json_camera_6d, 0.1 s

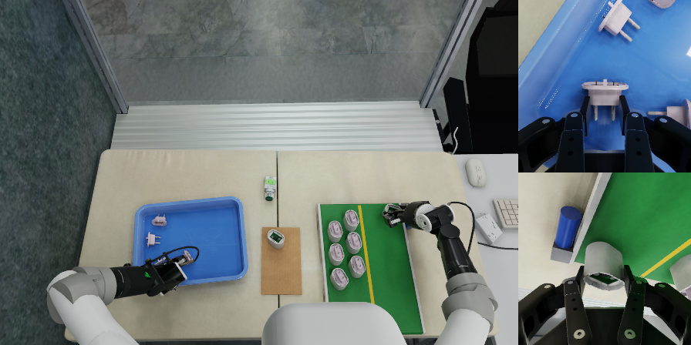R 410 119 1309, -20 1 98, -91 36 -19, 49. L -286 284 1278, -28 7 96, 82 -51 28, 31. Camera 1266, -1 -50 -87
{"right": {"position": [0.410, 0.119, 1.309], "rotation": [0.353, 0.933, 0.066, -0.913, 0.359, -0.194], "gripper": 0.049}, "left": {"position": [-0.286, 0.284, 1.278], "rotation": [-0.504, -0.859, -0.085, 0.817, -0.507, 0.276], "gripper": 0.031}}

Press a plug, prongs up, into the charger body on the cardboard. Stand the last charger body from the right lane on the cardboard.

{"right": {"position": [0.403, 0.100, 1.270], "rotation": [0.349, 0.933, 0.088, -0.913, 0.359, -0.191], "gripper": 0.022}, "left": {"position": [-0.286, 0.284, 1.278], "rotation": [-0.504, -0.859, -0.085, 0.817, -0.506, 0.276], "gripper": 0.016}}
